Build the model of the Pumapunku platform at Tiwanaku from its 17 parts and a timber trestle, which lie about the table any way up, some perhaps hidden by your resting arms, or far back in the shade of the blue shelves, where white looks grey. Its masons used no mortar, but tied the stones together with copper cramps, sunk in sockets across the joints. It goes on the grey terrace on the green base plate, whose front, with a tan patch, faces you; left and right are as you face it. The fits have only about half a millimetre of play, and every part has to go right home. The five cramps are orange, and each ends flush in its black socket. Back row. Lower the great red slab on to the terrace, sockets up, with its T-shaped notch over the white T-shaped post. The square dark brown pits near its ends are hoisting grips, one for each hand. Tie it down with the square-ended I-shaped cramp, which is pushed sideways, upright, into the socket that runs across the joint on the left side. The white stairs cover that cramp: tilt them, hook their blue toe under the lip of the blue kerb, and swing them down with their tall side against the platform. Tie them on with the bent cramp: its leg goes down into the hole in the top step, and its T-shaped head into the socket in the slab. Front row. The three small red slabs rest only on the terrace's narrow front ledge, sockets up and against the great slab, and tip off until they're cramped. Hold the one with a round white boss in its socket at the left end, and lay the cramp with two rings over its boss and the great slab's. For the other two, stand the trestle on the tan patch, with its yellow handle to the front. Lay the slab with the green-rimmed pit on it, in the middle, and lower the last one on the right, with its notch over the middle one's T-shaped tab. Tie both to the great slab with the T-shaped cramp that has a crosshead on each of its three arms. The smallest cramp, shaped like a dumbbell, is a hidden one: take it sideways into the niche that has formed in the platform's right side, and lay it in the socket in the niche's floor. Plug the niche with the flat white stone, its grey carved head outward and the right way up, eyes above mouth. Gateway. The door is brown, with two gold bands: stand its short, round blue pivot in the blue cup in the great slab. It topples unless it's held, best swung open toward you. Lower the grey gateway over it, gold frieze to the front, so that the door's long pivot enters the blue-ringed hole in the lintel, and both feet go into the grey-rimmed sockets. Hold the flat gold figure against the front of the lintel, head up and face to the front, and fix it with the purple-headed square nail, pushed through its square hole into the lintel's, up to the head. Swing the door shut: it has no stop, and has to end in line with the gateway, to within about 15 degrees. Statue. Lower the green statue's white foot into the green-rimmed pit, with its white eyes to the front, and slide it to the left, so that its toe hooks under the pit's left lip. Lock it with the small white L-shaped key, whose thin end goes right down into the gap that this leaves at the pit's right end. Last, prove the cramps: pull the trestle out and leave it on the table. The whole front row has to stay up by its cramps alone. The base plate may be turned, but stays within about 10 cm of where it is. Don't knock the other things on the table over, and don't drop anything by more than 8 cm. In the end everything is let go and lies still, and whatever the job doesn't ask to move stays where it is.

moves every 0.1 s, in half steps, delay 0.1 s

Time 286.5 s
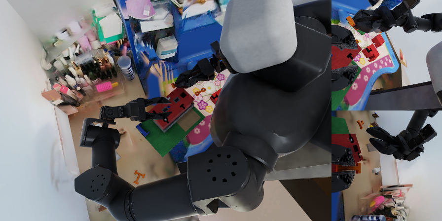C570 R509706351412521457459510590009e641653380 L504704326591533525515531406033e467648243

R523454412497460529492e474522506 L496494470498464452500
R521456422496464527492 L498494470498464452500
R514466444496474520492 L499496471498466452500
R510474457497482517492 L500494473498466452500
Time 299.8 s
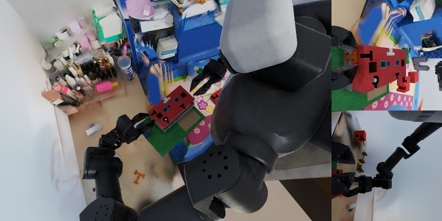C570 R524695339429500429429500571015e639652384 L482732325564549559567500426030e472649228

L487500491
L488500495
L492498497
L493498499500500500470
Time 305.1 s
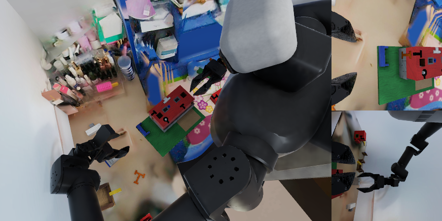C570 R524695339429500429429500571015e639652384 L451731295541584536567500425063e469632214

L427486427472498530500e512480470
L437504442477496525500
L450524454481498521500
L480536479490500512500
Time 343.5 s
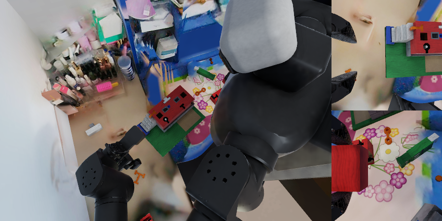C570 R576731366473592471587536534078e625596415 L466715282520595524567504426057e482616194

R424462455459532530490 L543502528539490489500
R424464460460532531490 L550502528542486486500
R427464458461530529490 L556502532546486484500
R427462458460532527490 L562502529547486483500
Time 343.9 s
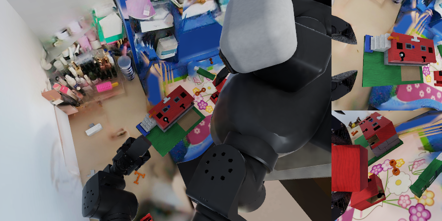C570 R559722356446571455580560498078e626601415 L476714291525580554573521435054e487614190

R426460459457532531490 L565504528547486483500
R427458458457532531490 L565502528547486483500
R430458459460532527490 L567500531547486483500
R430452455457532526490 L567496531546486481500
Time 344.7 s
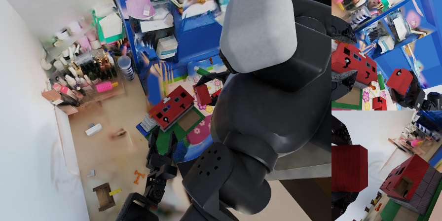C570 R528701338406509467532560426078e626636409 L500708307518514597590537478054e485635198

R434458462454530530490e496620417 L565488536546488479500e539618554
R442468473460532527490 L551484544540488482500
R449474474463528525490 L543484550535490485500
R462484479473520518490 L523486546520494490500
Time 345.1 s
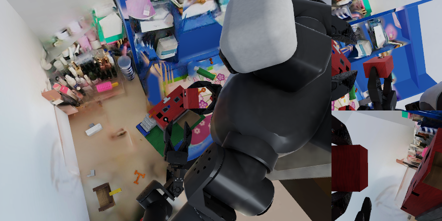C570 R516693331402482490503536407078e624657394 L513704315510481598596528496054e490655209

R472490485483514511490 L510492542
R486496494492506506490 L497496521
R494498496 L500494509
hold
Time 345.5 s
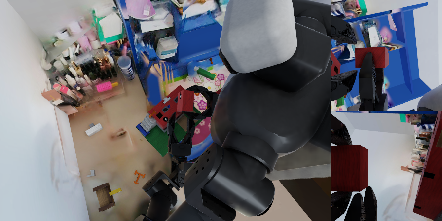C570 R511691329403475501493524403078e620666385 L514702321507475597597525499054e492661214

R498496501
R498496501
R498496501
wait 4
L503496519
L504490538
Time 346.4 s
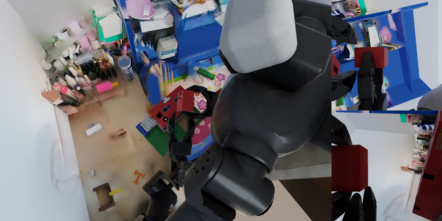C570 R511691329403475501493525403078e620666385 L514702322507476597597526499054e492661214

L505484546
L506484544
L505488533
L504490525
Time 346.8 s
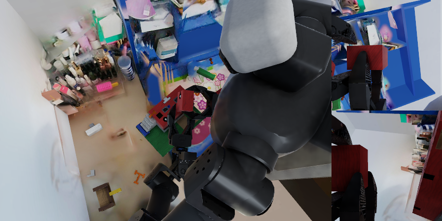C570 R511691329403475501493525403078e620666385 L515700330507476597597526499054e491662216

L503496514500502500460
L503496505500502500460
L501498502500500500460
L500498500500500500460
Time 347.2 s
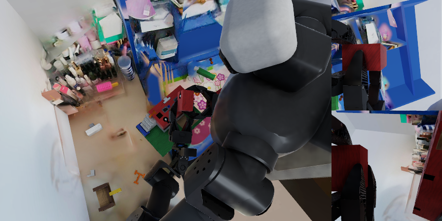C570 R511691329403474501493525403078e620666385 L515700333508476597597526498044e491663217

L500498500500500500460
hold
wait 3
R500502500500500500514
R500502500500500500506
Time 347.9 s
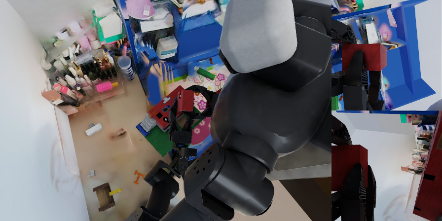C570 R511691329403474501493525403078e620666385 L515699333508476597597526498044e491662217

hold
hold
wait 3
R513502498
R524506499
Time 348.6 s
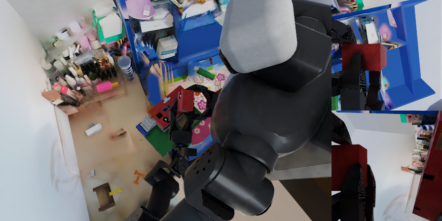C570 R511691329403474501493525403084e620666385 L516699333508476597597526498044e491662217

R544514498
R555520499
R550518497
R539514498
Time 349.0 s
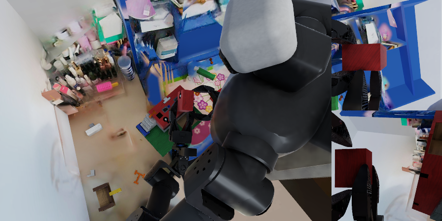C570 R519693329404473501492524403084e622665385 L516699333508476597597526498044e491662217

R522508500
R509506500
R503502501
R503502501
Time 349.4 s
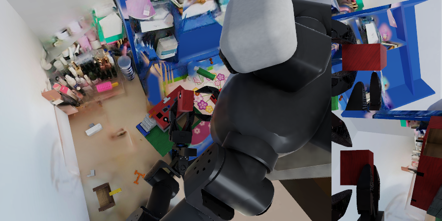C570 R523694329403474501493525403084e624663386 L516699333508476597597526498044e491662217

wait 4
R520498512500504496500 L498510492496494509490
R537494524499508489500 L495520485492488520490
R556498545504508485500 L489522474489482528490
R569502562505508484500 L484524468488476533490
R577508573506510481500 L485528461486472538490
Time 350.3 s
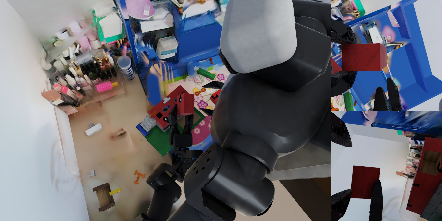C570 R532694336402482505490527404084e629656391 L514704329501483599590542506044e492659212

R578508575505512479500 L488530459483472542490
R574506570505510479500e527426536 L491528455482472540490
R569504566506508481500e521428532 L493526454481470539490
R550500551504508487500 L495524454481470539490
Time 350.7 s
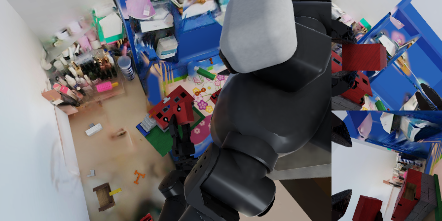C570 R548696352401496513487533406084e635642399 L510711320484494598570570516044e495655203

R535500534504504489500 L497518454481470539490
R514498515 L495516458481470539490
R504500504 L497512463482470536490
L495512471481470534490e558526495
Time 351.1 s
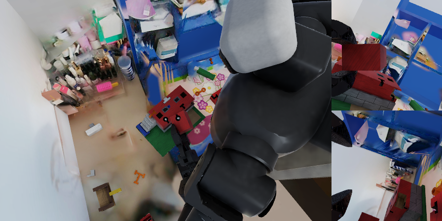C570 R554696358401502515486536408084e635634403 L507716311463500593541590516044e503655199

L491512478480470535490e566534503
L481514480479466533490
L481516485478466531490
L487524491481472525490
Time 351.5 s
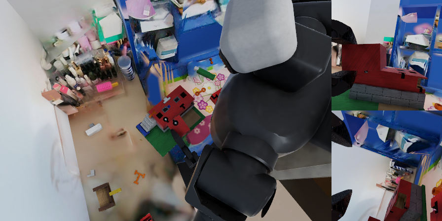C570 R554696358401502515486536408084e636634403 L504719306442502581512599507044e514662200

L490536494485478519490
L494538496492488511490
L500538500
L500522500
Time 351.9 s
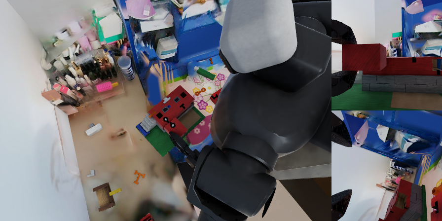C570 R554696358401502515486536408084e636634403 L502726304432501573501600499044e523668206

L498506501
hold
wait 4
L497506504
L495514507
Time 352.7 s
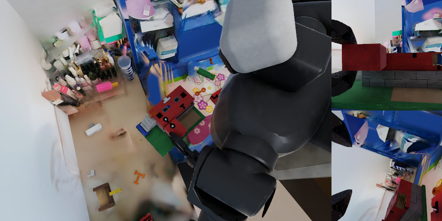C570 R554696358401502515486536408084e636634403 L502728305432501573501600499044e524670207

L493514508
L492512506
L496510504
L498508501
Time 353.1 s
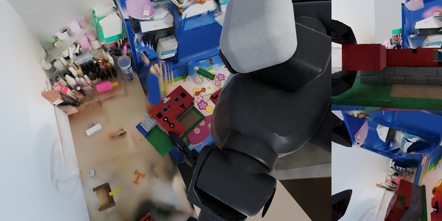C570 R554696358401502515486536408084e636634403 L501731306432501573501600499044e524671209

L498504501
hold
hold
hold
R496502496510492502460
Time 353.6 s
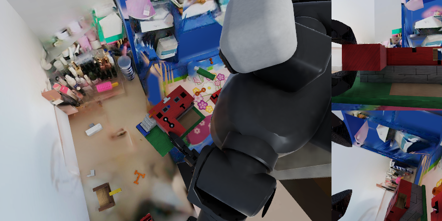C570 R554696358401502515486536408084e635634403 L501731306432501573501600499044e524671209

R494506492517484503460
R493512490530472503460
R493516490540464504461
R490520494546460506474
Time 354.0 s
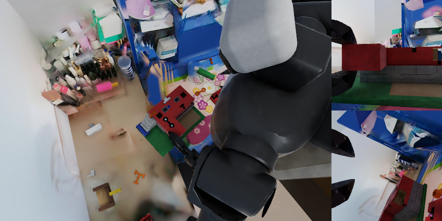C570 R553697354400499500499549413040e634633405 L501731306432501573501600499044e524671209

R490524494549458504484
R489526496549458504494
R487524497547458505500
R486524498548458507500
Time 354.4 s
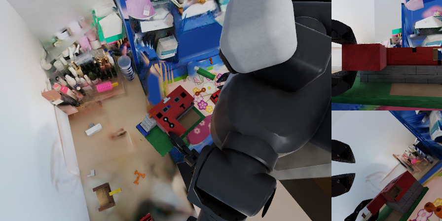C570 R552702351405501469521576438020e631627409 L501731306432501573501600499044e524671209

R487524500550458506500
R487522502549458504500
R485518501547458505500
R486516503548460507500
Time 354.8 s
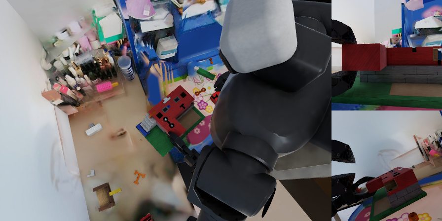C570 R550708349419514443533592477020e627621413 L501731306432501573501600499044e524671209

R487516505548460507500
R489516505547460505500
R489514510547460505500
R490514512548460507500
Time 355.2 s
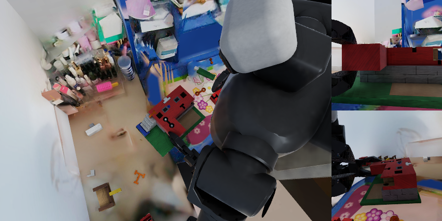C570 R549713349438535429530593520020e624614416 L501731306432501573501600499044e524671209

R488514515548460507500
R486516516550460506500
R484516522551462508500
R483514524549462509500
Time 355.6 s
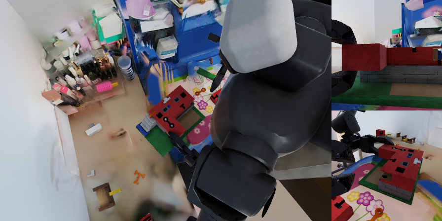C570 R548718351458559431516579559020e623611417 L501731306432501573501600499044e524671209

R484518526549462509500
R479516526547462512500
R483516524545462513500
R487520527546462511500
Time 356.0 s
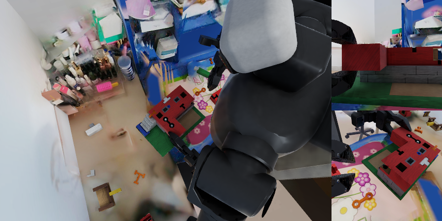C570 R547723357472580447491553584020e621614417 L501731306432501573501600499044e524671209

R493520526546460511500
R489518528547460512500
R492520529546460511500
R486520525539464512500
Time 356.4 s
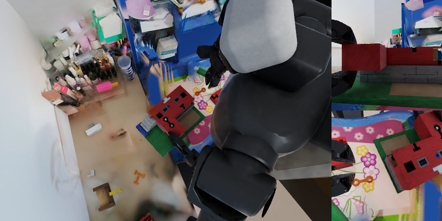C570 R548728363480593471462520590020e620623417 L501731306432501573501600499044e524671209

R483524524535470512500
R487530509521484505500e495558480
R488536495505496502500e497550481
R496524496
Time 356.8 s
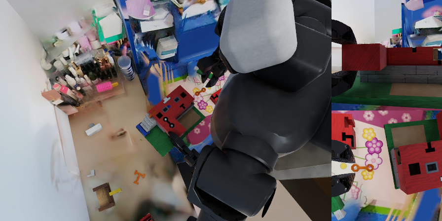C570 R545734367478597486446499584020e617635414 L501731306432501573501600499044e524671209

R503510501
hold
hold
R502502504
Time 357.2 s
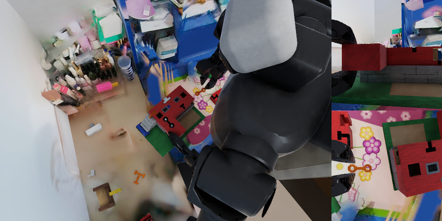C570 R544736366478597486446500584020e617638413 L501731306432501573501600499044e524671209

R502502504
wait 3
R496520500
R491540496
R490546489
R490542489
R492532493
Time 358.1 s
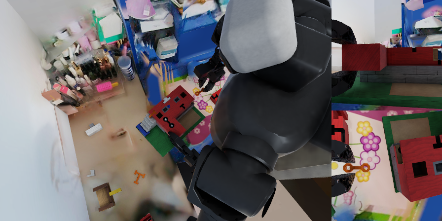C570 R543744366478597487446499584020e616643411 L501731306432501573501600499044e524671209

R494524496
R495512498498500501480
R497502499500500500480
R498498501500500500488
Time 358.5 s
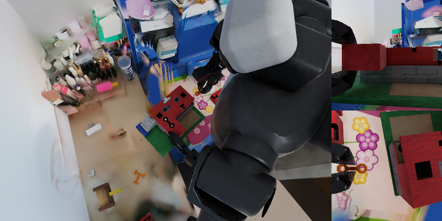C570 R542748365478597486446500584010e615645409 L501731306432501573501600499044e524671209

R498498501500500500493
R498500501500500500493
R499500503500500500493
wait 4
R500476500
R500454500
R467444519498496510493
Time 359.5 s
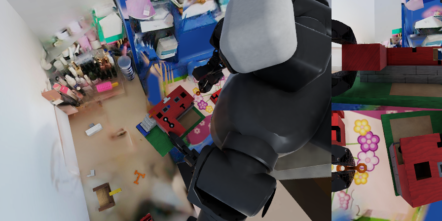C570 R543745365479597486446501584008e615644410 L501731306432501573501600499044e524671209

R441444539494492519493
R421452562496478527493
R416464569497466529493
R428474552502456521493
